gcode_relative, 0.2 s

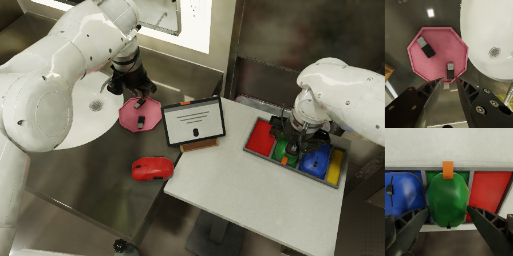R 533 -267 28, 20 -6 -98, 30 95 0, 62. L 631 186 47, 15 0 -99, 42 91 6, 28. Camera 85 -56 705, 56 8 -83, 15 -99 0

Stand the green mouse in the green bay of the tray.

T1 G91 G1 X-0.5 Y0.2 Z-1.6 A0.0 B0.0 C0.0 S20.7
T2 G91 G1 X0.0 Y0.0 Z0.0 A0.0 B0.0 C0.0 S28.1
